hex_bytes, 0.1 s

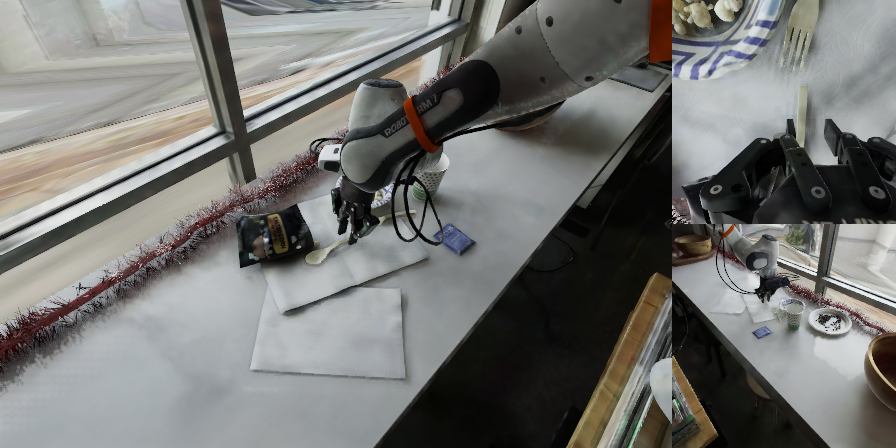R 29 634 529, -14 98 -13, 59 -2 -81, 37. Camera 669, 0 75 66, 100 0 0

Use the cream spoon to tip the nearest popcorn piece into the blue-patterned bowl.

7FE7FA800800800800947
